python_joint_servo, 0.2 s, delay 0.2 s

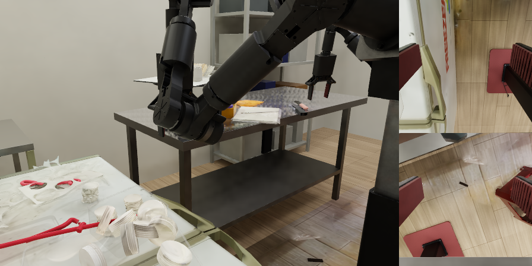R joints -71 58 122 -103 35 126 26, 532 -484 99, 15 -9 -98, -33 -94 4, 86. L joints 50 72 -94 -114 -47 142 -50, 378 460 139, 2 1 -100, 0 -100 -1, 86. Camera -324 926 394, 75 -59 -29, -62 -79 -1
right.servo_j([-1.243, 1.016, 2.125, -1.800, 0.614, 2.195, 0.459])
right.gripper.move(0.086)
left.servo_j([0.866, 1.258, -1.649, -1.983, -0.819, 2.484, -0.873])
left.gripper.move(0.086)

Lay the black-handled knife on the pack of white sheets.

right.servo_j([-1.167, 1.044, 2.042, -1.596, 0.388, 1.923, 0.615])
